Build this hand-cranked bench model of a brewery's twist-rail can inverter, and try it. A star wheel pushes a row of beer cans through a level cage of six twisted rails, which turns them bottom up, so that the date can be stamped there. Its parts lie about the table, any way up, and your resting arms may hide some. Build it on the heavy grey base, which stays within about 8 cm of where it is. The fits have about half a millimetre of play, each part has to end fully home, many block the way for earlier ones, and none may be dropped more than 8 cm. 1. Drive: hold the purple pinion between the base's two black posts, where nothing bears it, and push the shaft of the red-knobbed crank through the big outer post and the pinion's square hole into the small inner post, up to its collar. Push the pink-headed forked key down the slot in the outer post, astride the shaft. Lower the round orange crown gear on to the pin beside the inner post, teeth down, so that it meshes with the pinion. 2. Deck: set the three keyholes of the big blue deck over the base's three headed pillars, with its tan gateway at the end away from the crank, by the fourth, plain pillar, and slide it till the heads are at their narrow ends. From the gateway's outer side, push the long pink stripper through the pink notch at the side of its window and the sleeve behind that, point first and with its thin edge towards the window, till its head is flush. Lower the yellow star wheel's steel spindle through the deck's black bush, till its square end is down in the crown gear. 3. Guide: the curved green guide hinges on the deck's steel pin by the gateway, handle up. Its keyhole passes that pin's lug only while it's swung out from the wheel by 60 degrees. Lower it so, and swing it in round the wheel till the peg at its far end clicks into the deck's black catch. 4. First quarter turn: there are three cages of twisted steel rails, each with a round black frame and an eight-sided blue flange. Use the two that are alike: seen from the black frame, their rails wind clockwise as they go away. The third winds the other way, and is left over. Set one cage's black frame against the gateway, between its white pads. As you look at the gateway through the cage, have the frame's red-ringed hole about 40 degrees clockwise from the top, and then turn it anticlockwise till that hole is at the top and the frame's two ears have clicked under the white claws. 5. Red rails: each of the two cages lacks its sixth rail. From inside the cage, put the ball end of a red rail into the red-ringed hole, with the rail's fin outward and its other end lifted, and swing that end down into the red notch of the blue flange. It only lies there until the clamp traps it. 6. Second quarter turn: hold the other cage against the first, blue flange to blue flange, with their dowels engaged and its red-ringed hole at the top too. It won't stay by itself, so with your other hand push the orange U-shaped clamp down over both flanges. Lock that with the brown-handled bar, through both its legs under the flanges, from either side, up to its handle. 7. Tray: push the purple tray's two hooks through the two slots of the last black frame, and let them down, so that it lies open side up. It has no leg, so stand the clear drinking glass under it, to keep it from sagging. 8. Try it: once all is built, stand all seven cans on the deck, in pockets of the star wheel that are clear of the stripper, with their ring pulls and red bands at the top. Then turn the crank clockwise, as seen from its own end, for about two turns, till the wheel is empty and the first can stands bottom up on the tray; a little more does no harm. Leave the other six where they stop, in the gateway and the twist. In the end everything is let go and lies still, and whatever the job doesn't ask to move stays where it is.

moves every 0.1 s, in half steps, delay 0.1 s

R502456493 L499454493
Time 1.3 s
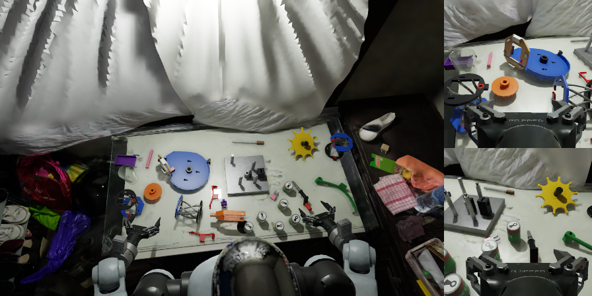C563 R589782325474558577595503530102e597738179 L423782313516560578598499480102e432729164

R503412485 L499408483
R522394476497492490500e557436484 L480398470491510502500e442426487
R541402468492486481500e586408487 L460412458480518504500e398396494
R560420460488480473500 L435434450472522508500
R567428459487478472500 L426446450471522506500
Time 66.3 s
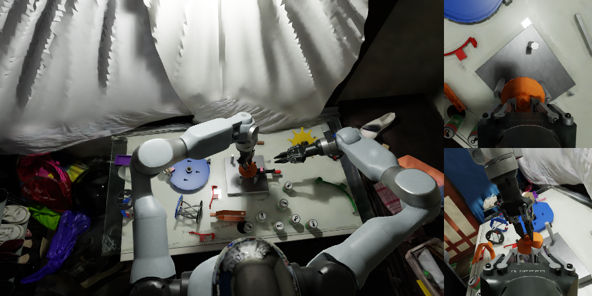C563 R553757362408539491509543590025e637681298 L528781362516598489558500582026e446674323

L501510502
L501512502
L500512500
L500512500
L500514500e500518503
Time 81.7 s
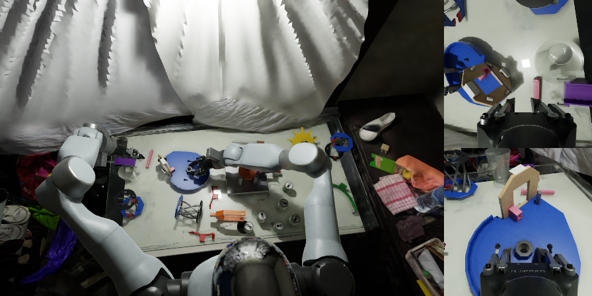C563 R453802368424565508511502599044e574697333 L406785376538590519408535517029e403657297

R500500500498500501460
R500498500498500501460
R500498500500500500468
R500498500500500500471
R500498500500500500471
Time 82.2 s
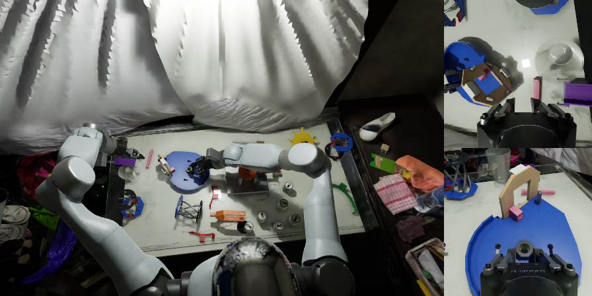C563 R453803368424565507511502599030e575697333 L406785376538590519408535517029e403657297

R500498500500500500471
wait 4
R502472499
R504444499
R534420500502508499490
R560414499502516496490
R579418488502520493490
R580420483502520493490
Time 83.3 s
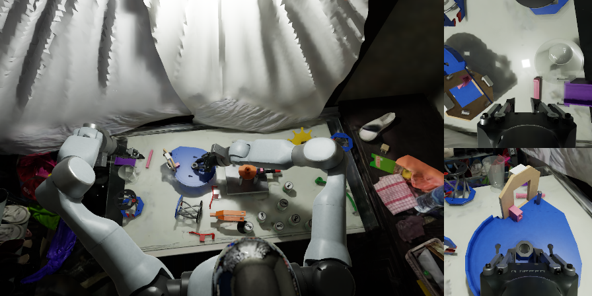C563 R465788368429569516522500597030e587684331 L406785376538590519408535517029e403657297

R570434480500516494490e585458467
R561450485500514497490e574474469
R558458488500516500490
R536470493500510500490
R539478493500508497490
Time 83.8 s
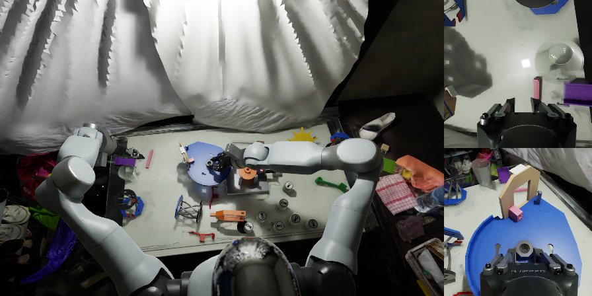C563 R481777365435572525535500593030e605674323 L406785376538590519408535517029e403657297

R555476493500514497490
R569470494500516497490
R542480494502510499490
R542484494500510500490
R558486491499514498490
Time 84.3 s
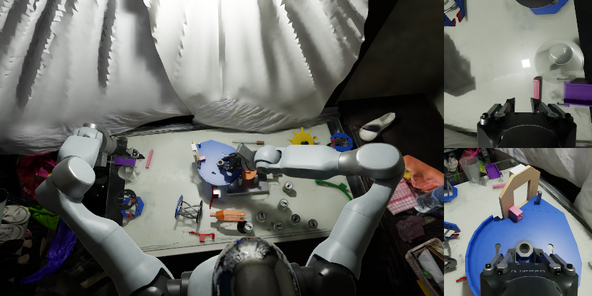C563 R492773364440573531545499590030e614671317 L406785376538590519408535517029e403657297

R573484496499516498490
R543486495500510500490
R544494497500510500490
R557500494498512501490
R569504494497516500490
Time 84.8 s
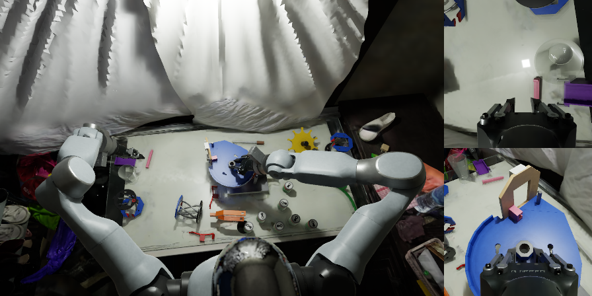C563 R506771363444575537554499584030e624669309 L406785376538590519408535517029e403657297

R546500495500510500490
R533500496501506502490
R534504497501506502490
R534506500498508501490
R527502501498506501490
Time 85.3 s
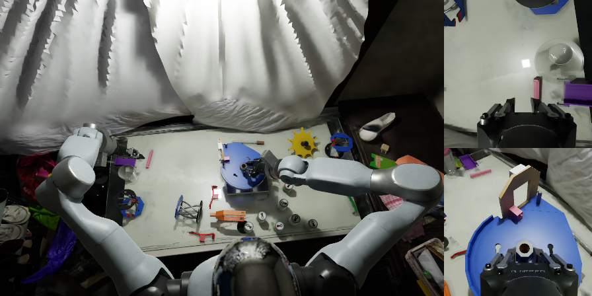C563 R518773362448575540561500579030e632671301 L406785376538590519408535517029e403657297

R520500502
R516500500501504502490
R513500500
R511500501
R510498502500502500490
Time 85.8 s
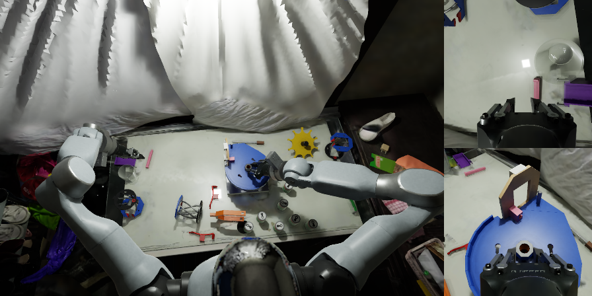C563 R523774361449575541564501577030e636672298 L406785376538590519408535517029e403657297

R510498502
R510498502501504502490
R507498502
hold
hold
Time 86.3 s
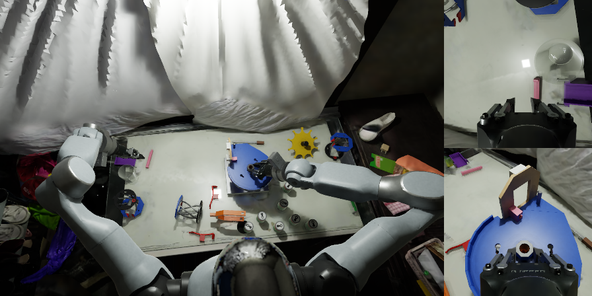C563 R525774361450575542565501576030e637672296 L406785376538590519408535517029e403657297

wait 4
R498504501
R500510503
R500514503
R501510502
R500506500
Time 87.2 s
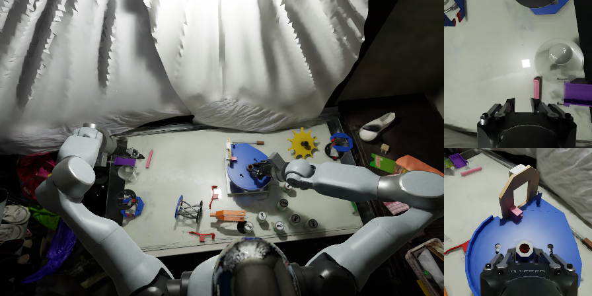C563 R525775362449575543566501575030e637673297 L406785376538590519408535517029e403657297

R500504500
hold
hold
hold
hold
hold
R503500500
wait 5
R502502499
R502506499
R500508500
R500510500
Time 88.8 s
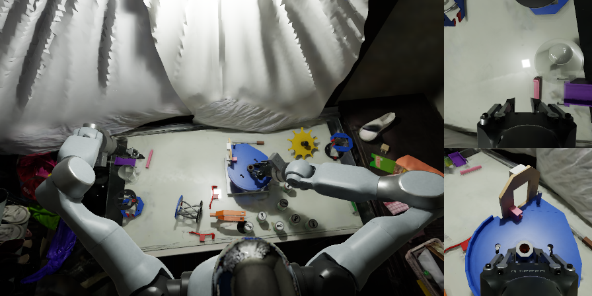C563 R526777362450575543566501575030e637673297 L406785376538590519408535517029e403657297

R499512498
R497514497
R500518494
R503522495
R500500500500500500490
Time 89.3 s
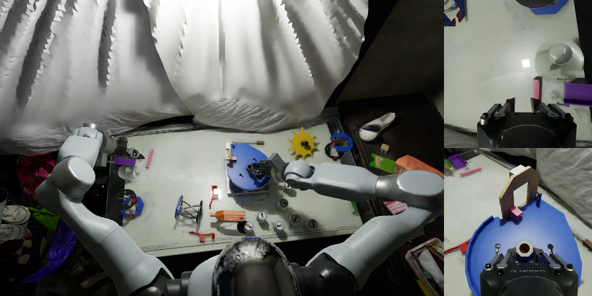C563 R525777363448574544565501576030e636674298 L406785376538590519408535517029e403657297

R500500500
hold
hold
hold
R505504493500502500490
R511506488
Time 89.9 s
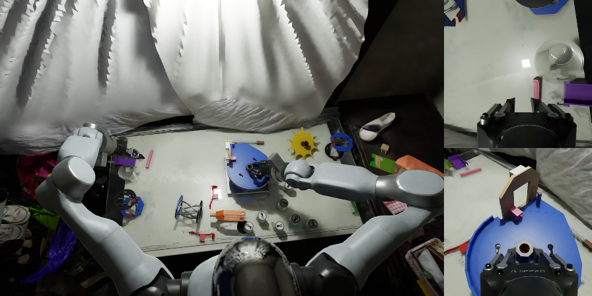C563 R525777363449574544566500575030e636674298 L406785376538590519408535517029e403657297

R508506488
R504506489499504498490
R504506489499506498490
R499506490499500498490
R497506490
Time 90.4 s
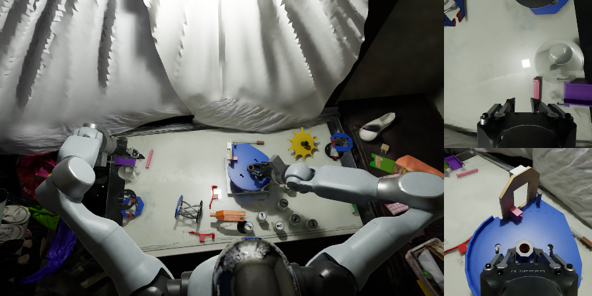C563 R526777362450573546568500574030e637674297 L406785376538590519408535517029e403657297

R496506493497494500490
R495506494497494500490
R500506500500494500490
R501504502
R504504502499496498490
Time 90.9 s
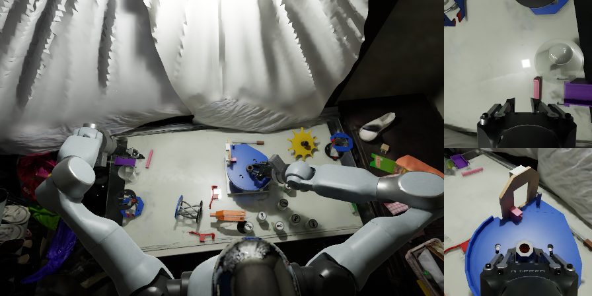C563 R525777362448573544565500576030e637674297 L406785376538590519408535517029e403657297

R508506501499496498490
R507506499
R509504498500504500490
R507504496500506500490
R502504496499506498490
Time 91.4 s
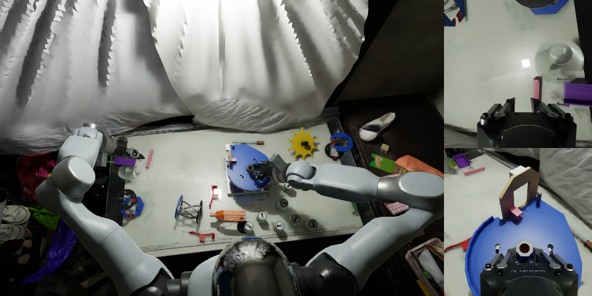C563 R525777362447573544564500577030e637674297 L406785376538590519408535517029e403657297

R500504497
hold
hold
hold
R500504500
R498506501501500502490
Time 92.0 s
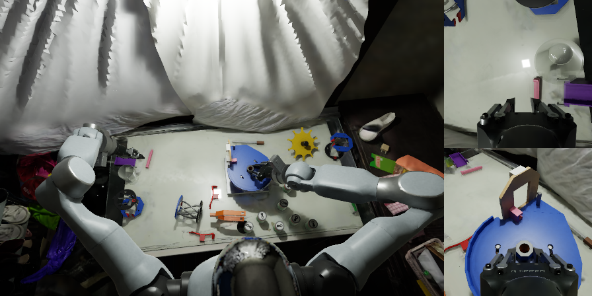C563 R526777361449574544565500576030e637674297 L406785376538590519408535517029e403657297

R498508501
R498510501
R500512500
R502512499
R500500500
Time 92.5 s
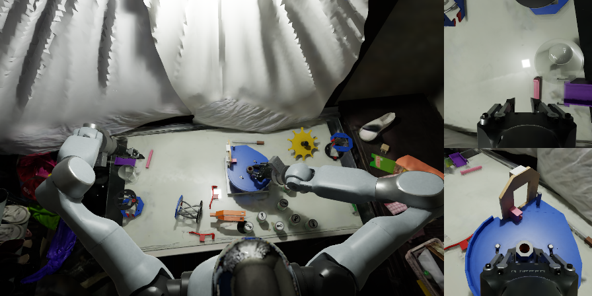C563 R525779362448573544565500576030e637675297 L406785376538590519408535517029e403657297

R500500500
hold
hold
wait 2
R495500504
R492498506501500502490
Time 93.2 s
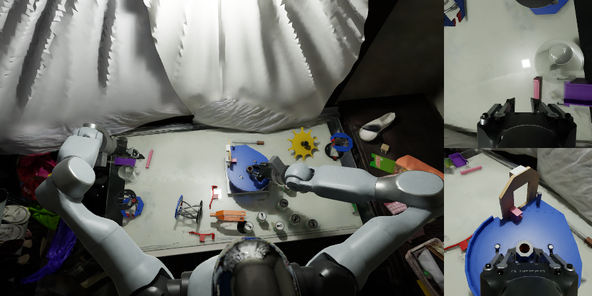C563 R525779362448573544565500576030e636675298 L406785376538590519408535517029e403657297

R492498506
R492498506
R491498508
R491496508
R492496506
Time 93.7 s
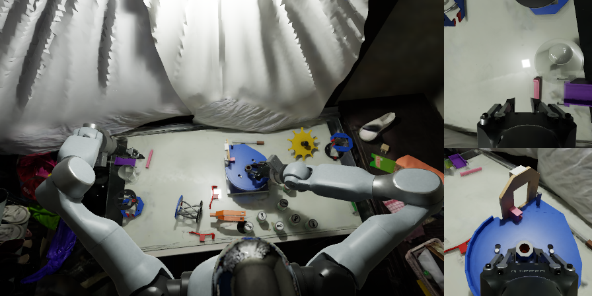C563 R523779363448573544565500576030e635675299 L406785376538590519408535517029e403657297

R491496505501500502490
R493496504
R500500500500500500490
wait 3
L498500501496484498500
L498500501493470495500
L503498497492466494500
